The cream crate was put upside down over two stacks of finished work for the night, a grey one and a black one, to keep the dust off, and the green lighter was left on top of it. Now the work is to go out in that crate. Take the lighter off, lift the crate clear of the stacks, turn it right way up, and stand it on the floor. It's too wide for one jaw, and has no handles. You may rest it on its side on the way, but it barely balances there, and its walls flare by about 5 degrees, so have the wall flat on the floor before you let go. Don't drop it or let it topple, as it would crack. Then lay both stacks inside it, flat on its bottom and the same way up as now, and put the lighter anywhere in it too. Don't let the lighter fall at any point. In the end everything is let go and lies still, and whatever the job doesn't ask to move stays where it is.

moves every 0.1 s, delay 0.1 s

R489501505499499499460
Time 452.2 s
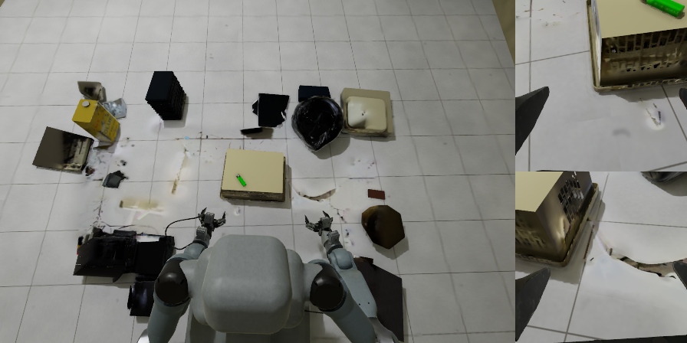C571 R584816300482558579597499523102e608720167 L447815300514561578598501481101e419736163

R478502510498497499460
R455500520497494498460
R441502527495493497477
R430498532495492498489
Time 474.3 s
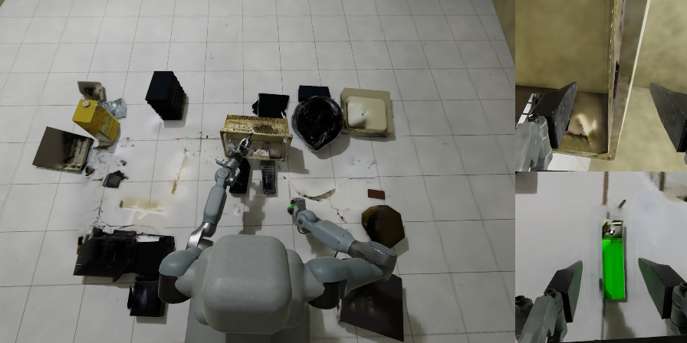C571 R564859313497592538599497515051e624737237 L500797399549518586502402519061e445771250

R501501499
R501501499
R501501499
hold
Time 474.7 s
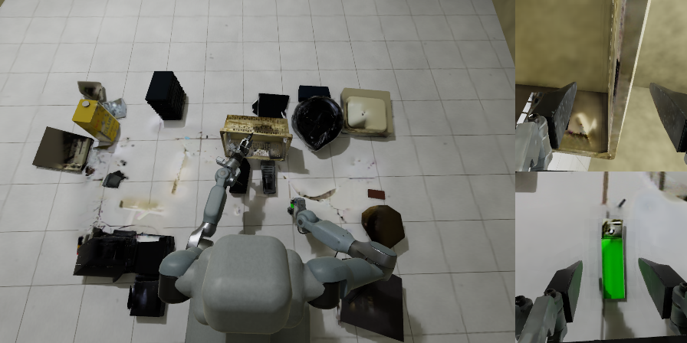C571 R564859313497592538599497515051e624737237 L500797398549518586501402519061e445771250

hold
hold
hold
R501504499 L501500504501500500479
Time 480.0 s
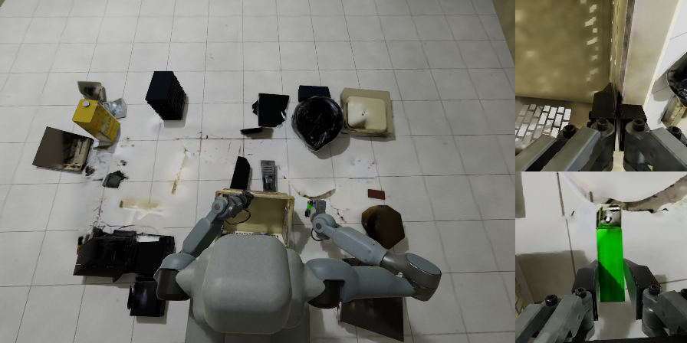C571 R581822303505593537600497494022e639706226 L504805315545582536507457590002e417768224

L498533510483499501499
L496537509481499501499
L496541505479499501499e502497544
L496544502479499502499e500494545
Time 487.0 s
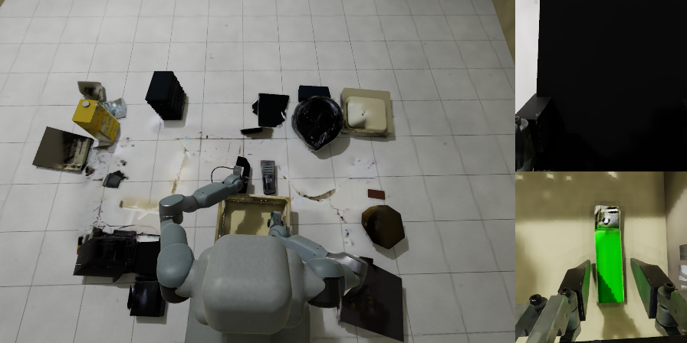C571 R535865295505593537600496496037e605757227 L477861362507591542599500483075e415745285

R497460501 L501455503
R496446501 L502434509
R494438503 L506425511503501498490
R494438502e509492492 L509427507503502498490
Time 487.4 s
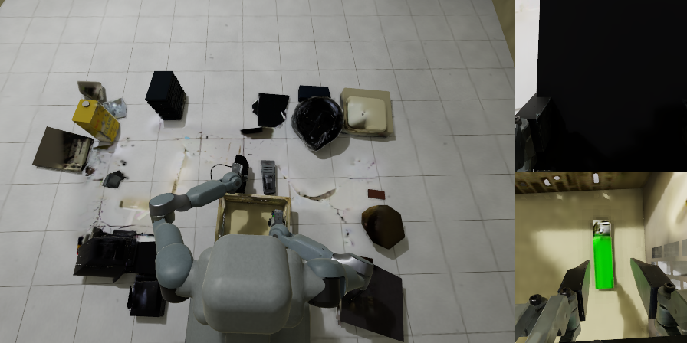C571 R536849294506593537600495496037e609754226 L475844360506592540599501483075e407740285

R498444508e507494494 L508437495502506499490e476481497
R501451511 L509445487502510499490
R509461521502500501540 L510459472502515499490
R512468528502500501540 L512467462502520499490
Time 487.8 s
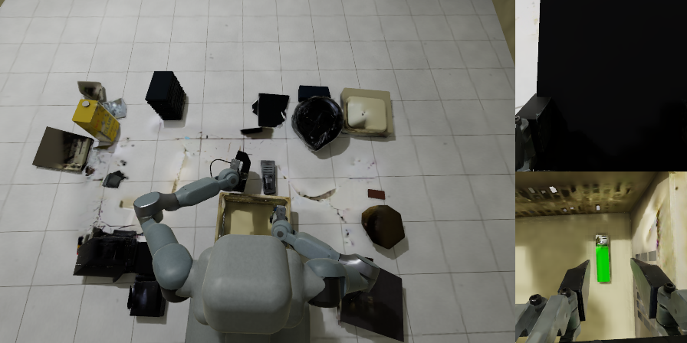C571 R536828297505593537600496496042e613750226 L477823355511591540596501473075e397732284

R521479535501500500540 L514481445501526499490e470470489
R524486542501500500535e515481523 L516488437501530499490e472468490
R527494546502501500524e515480526 L515493432501532500490
R527497547502500499512 L515495431501531499490
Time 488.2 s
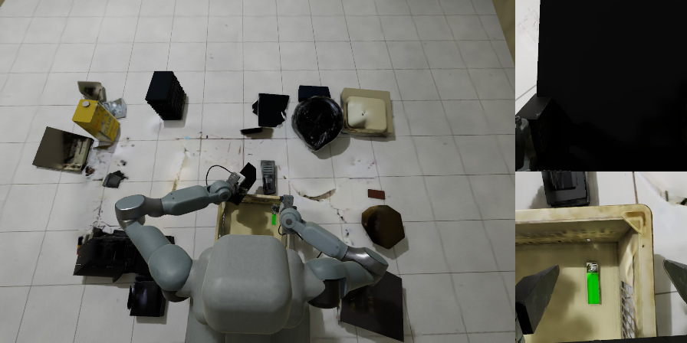C571 R544821310504593537600498496094e618745233 L480817334526591533578501438075e385721279

R519502543 L515495429500531499490
R512503545501500500500 L515496429500532500490e490477500
R499508543502499500500e493498531 L515496431500531499490e495478506
R492511542502499500500e490499536 L514497433500531499490
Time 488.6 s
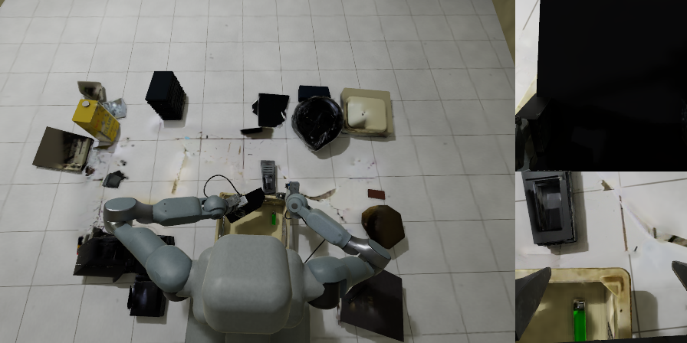C571 R551822327504592538600497497101e618743241 L485817306538591518542500409075e380714277

R481515540502497500500 L512504441500527499490
R476518539502497500500 L512511448500523499490
R472520537502497500500 L510523461501518499490
R472520538502497499500e474503538 L508531470500513499490e519510520
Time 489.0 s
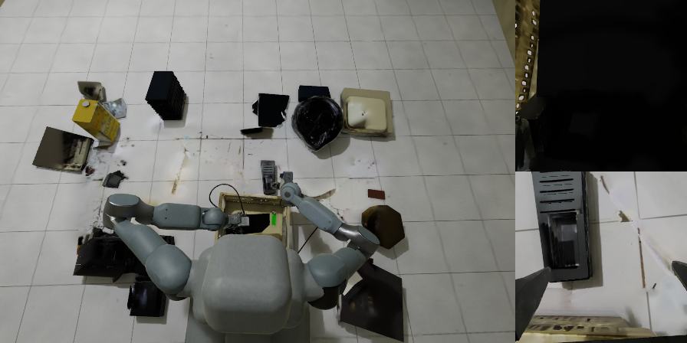C571 R543828344502591542600497501101e611745254 L489821284542591503506500400075e382712280

R473522536501497500500e475498540 L503545483500507500490e522517518
R475522537502497499500 L501553494501504500490
R480528528 L499557501
R481534520501499500500 L499557501
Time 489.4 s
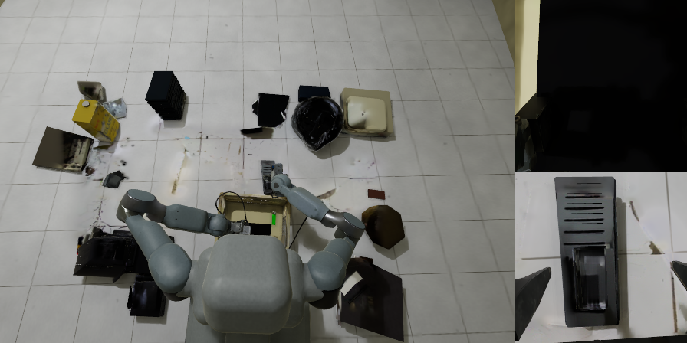C571 R532836358500590544600497506101e600747268 L491840278543590498495500400075e390719286

R488539513e478502517 L500547503
R491540507e479501516 L500537503
R496529505 L501522503
R497519503 L502513503
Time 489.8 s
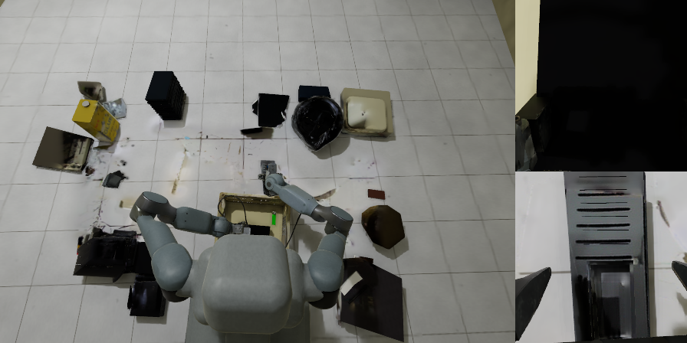C571 R526851363499589545600497506101e592749274 L491857277542591498495500400075e396729286

R499508503 L503504503500500500516e501506496
R499502501 L504500503500500499516e499504496
L504498502501500499514
Re500496505 L500500502501500500505
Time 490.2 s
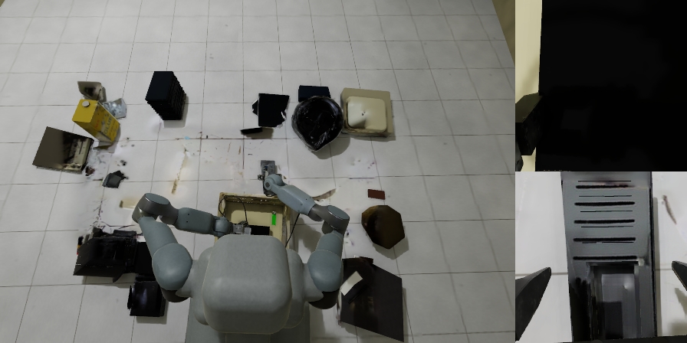C571 R526854364500590545600497506101e589750275 L491859278543590498495500400087e397731285

Re500496505
hold
hold
hold
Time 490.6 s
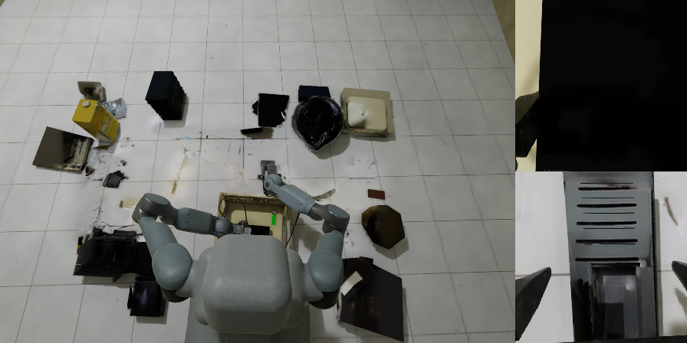C571 R526854364500589545600497506101e589749275 L491859278542591498495500400090e397731285

hold
hold
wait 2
R500507500 L499490501
R500514499 L499479501
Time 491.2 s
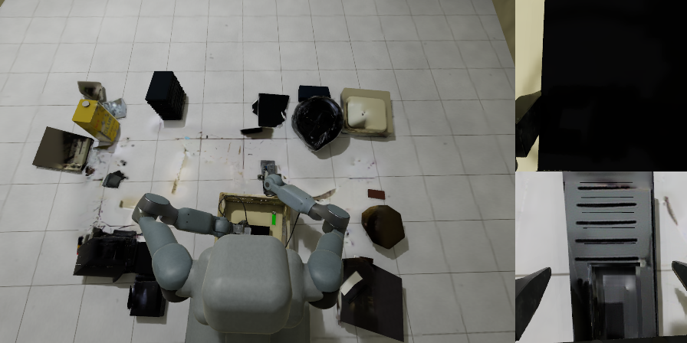C571 R526854364500589545600497506101e589749276 L491859278542591498495500400090e396730285

R499521498 L499457502
R498525497499501500500 L499440502
R500520498 L498433502
R501513498 L497434502
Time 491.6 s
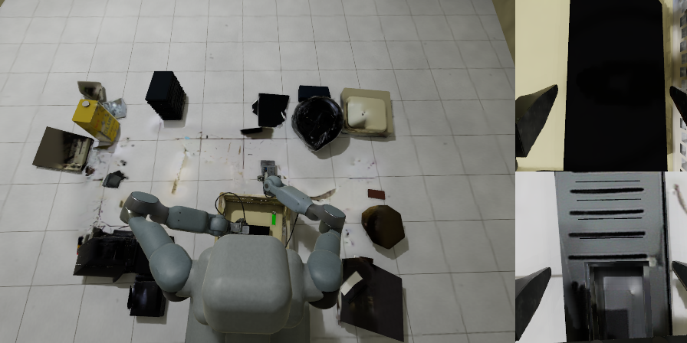C571 R526862364500590545600497505101e586751276 L489842279542591499496500400090e389720284

R500506499 L486443503
R498503498 L478450505
R498500499500500500460 L463463507
R498500499500500500460 L456470509
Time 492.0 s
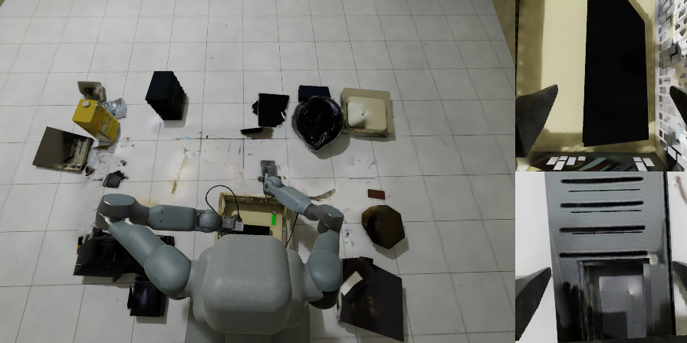C571 R527864364501590544600497505096e584752276 L481821281543590498495500400090e377704276

R498500499500500500460 L445479511
R498500499500500500460 L440484512
R498500499500500500460 L440488513e480482437
R498500499500500500460e500497504 L444490514e487489443
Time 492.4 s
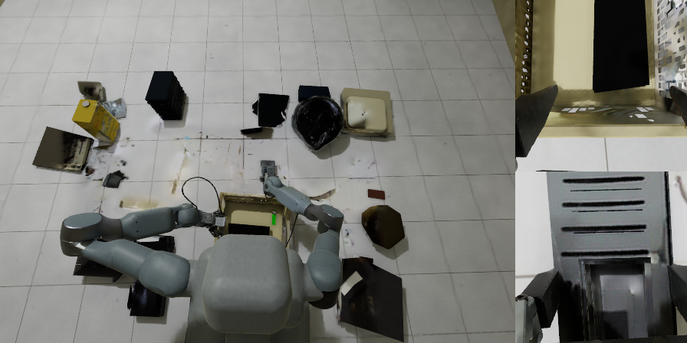C571 R526864364501590544600497505074e584752276 L459812285543590498494500400090e365691256

R499500499500500500460e501496505 L461492512
L475495507
L490497504
L496499503
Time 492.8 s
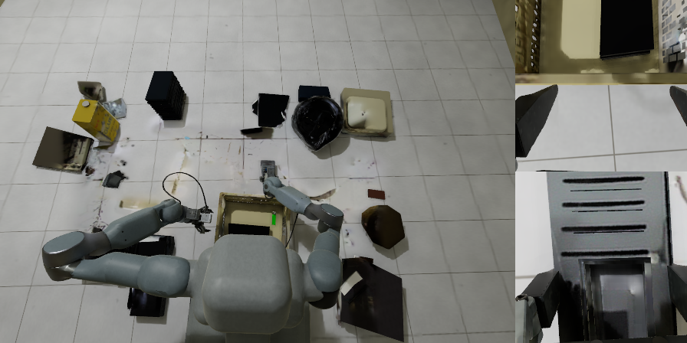C571 R526864364501590545600497504074e584751277 L445810289543590498495500400090e361688241

hold
hold
hold
hold
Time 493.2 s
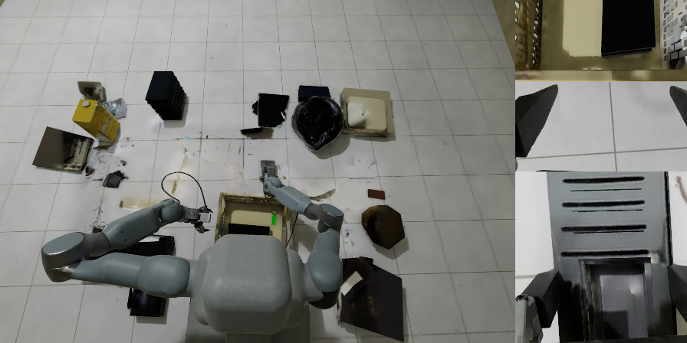C571 R526864364501590545600497505074e585751277 L444810289543590498495500400090e361688240

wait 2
R499489500
R499477500
R499453504
R499434508
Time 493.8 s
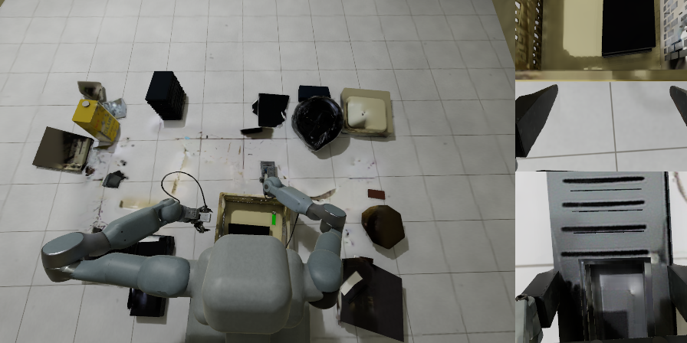C571 R526859361501591542600496505074e588749277 L444809289543590498495500400090e361688240

R496427508503498501490
R493428505503497501490
R491439496502492501490
R488447488502487501490
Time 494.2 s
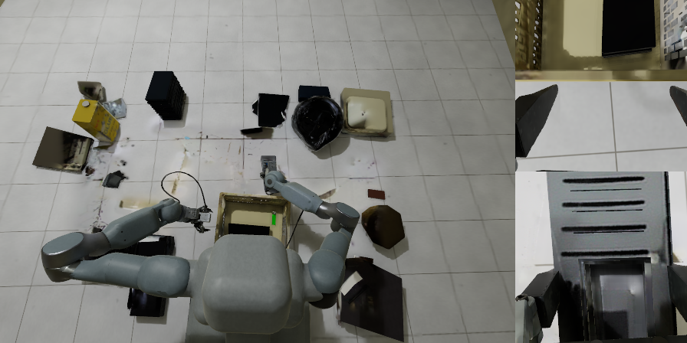C571 R526834360500590543600496509074e598742277 L444809289543590498495500400090e361688240

R487461475502481500490
R483470466502476501490e529468502
R478484453501470501490e528465503
R478490448502465500490
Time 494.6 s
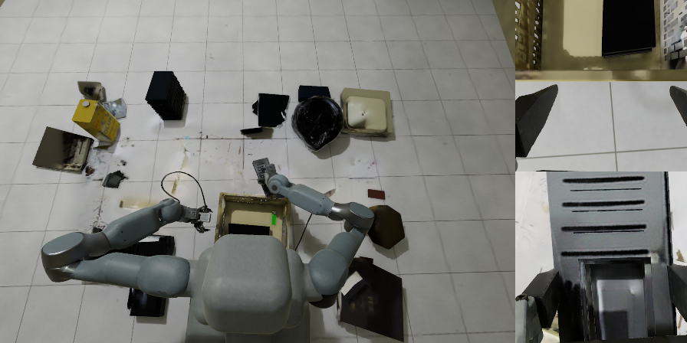C571 R519821348485590541592498538074e608733276 L444809289543590498495500400090e361688240

R477496443501463500490
R477496443501464500490
R477496444501464500490e504468517
R477497444501463500490e497468523
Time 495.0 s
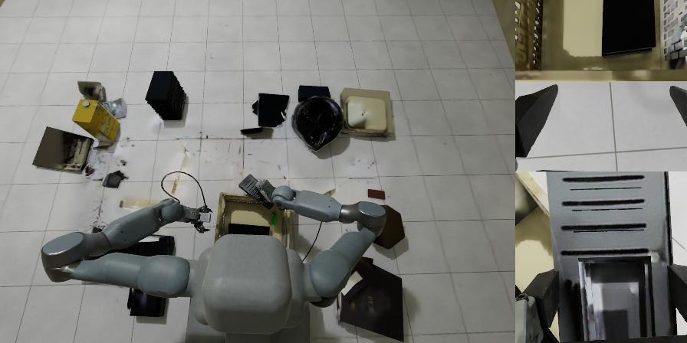C571 R508820324465590528559498580074e615723277 L444809289543590498495500400090e361688240

R480503452502467499490
R481509458501472500490
R485521469501478500490
R490531480501483500490e474495524
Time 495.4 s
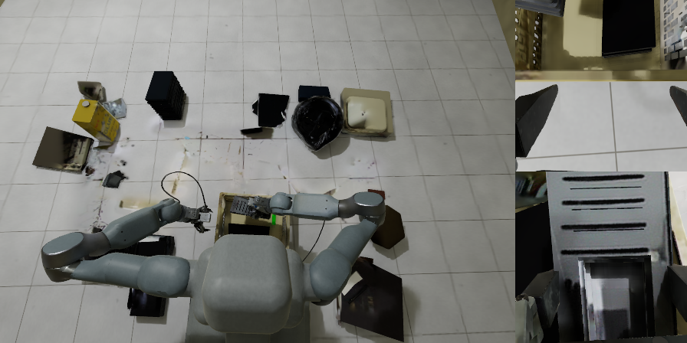C571 R499823303457590510517498598074e611715285 L444809289543590498495500400090e361688240

R495544493501491500490e473505520
R499553503502496499490
R503559508
R501559508
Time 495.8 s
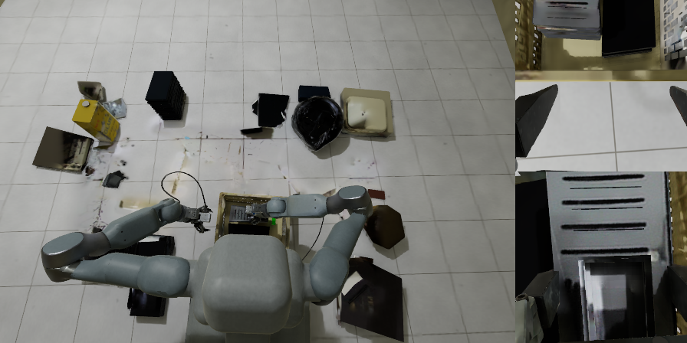C571 R496842298455589504504497600074e602719291 L444809289543590498495500400090e361688240

R501549508
R502539507
R500524506
R500514506
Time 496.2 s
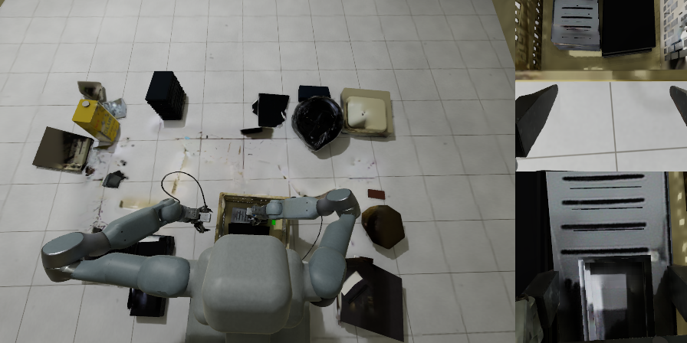C571 R497860299456590504505498600074e595728291 L444809289543590498495500400090e361688240

R498505506501500501517
R498501505501500501517
R498499505501500500514
R499499505501500500505
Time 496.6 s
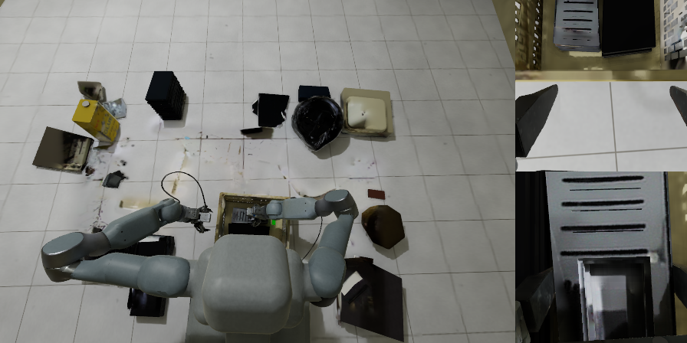C571 R497863299456590504505498600087e594730290 L444809289543590498495500400090e361688240

R498499505
R498499505
R499500504
R500500503
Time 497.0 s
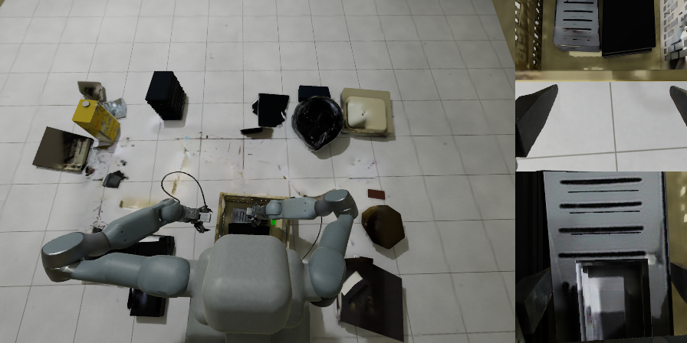C571 R497862300456590504505497600089e593730291 L444809289543590498495500400090e361688240

hold
hold
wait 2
R500489500
R501479500
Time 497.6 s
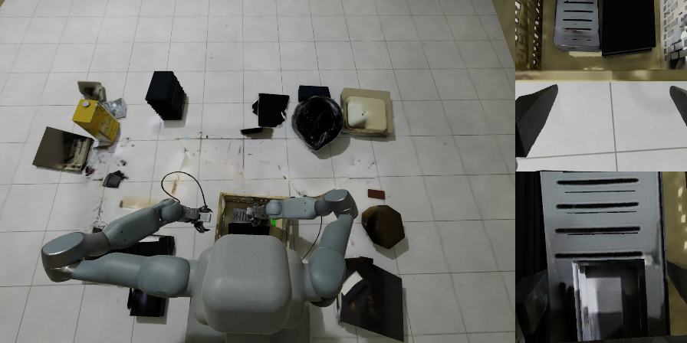C571 R497862300456590505505497600089e594729291 L444809289543590498495500400090e361688240

R502458499
R503442499
R502435499
R504436498
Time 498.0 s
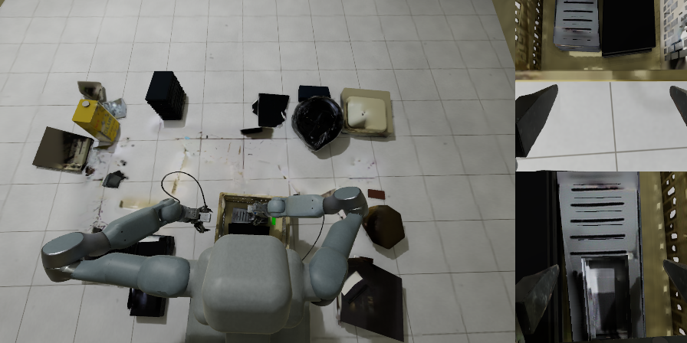C571 R499845301457590505505497600089e602720291 L444809289543590498495500400090e361688240

R515444497
R524451497
R538463497
R547471497
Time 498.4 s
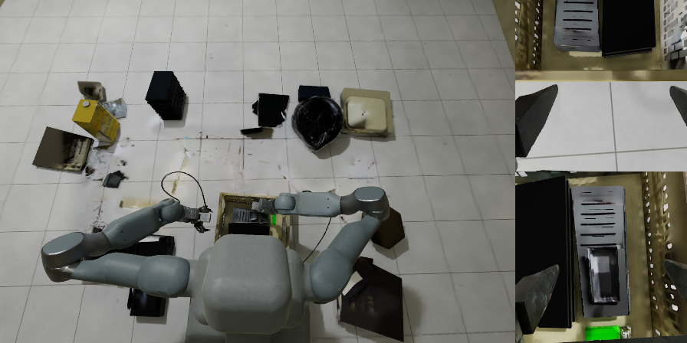C571 R507824301456589505505496600089e614705285 L444809289543590498495500400090e361688240

R558479498e539464462
R564484498e538468454
R564488499
R560489499
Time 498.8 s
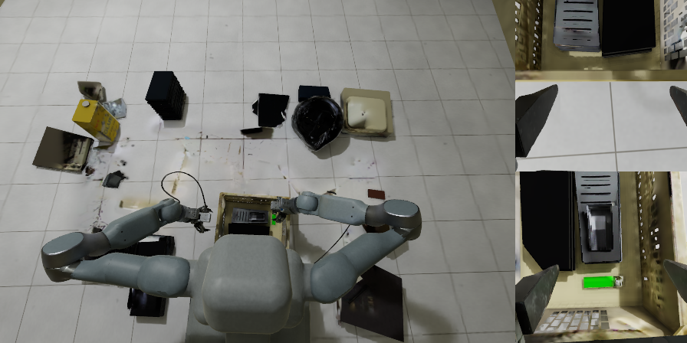C571 R531815300456589505504496600089e629692269 L444809289543590498495500400090e361688240

R542492499
R528495500
R512497499
R504500500
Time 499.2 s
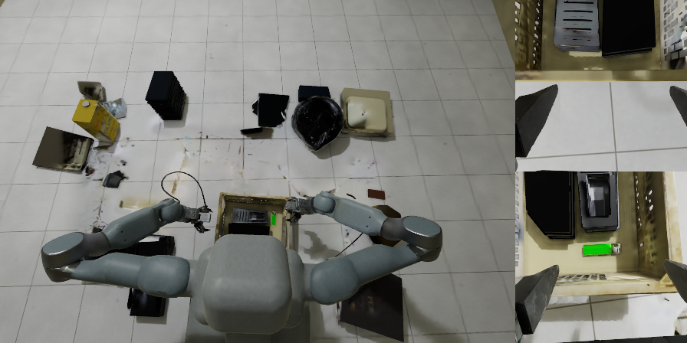C571 R546812299456589505504496600089e636687256 L444809289543590498495500400090e361688240

hold
Re501504497
R500501498e501504497
R501501498
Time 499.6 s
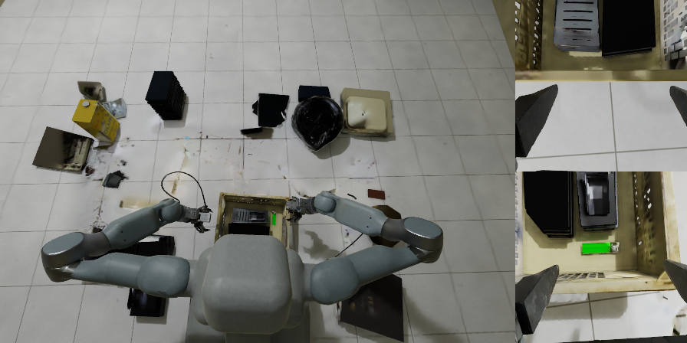C571 R546812300456589505504496600089e636688255 L444809289543590498495500400090e361688240

hold
hold
hold
hold
hold
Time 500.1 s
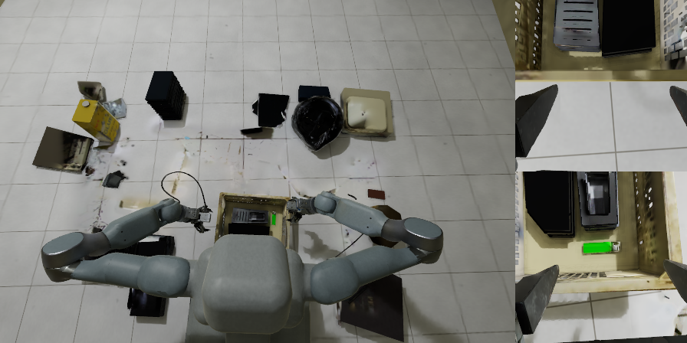C571 R546812299456589505505497600089e636688254 L444809289543590498495500400090e361688240

hold
hold
hold
hold
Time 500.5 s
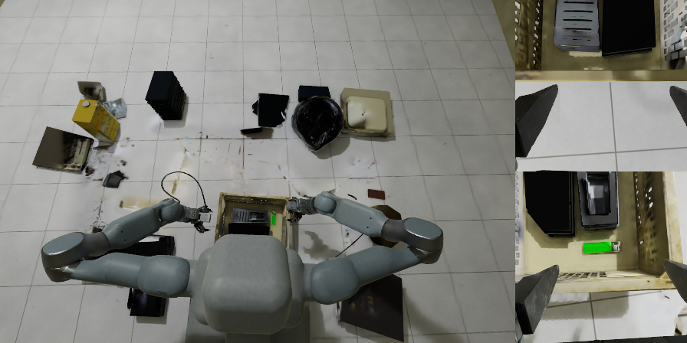C571 R546812299456589505505497600089e636688254 L444809289543590498495500400090e361688240

hold
hold
hold
hold
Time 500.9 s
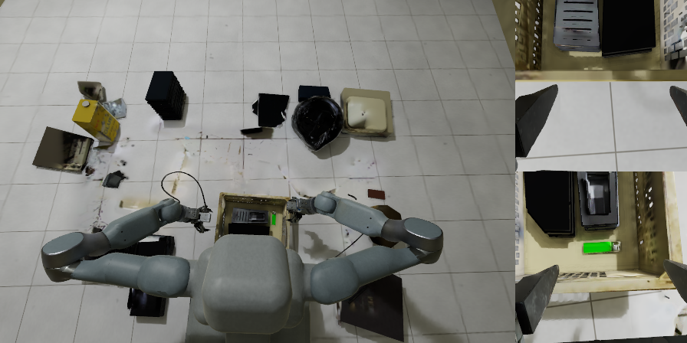C571 R546812299456589505505497600089e636688254 L444809289543590498495500400090e361688240

done
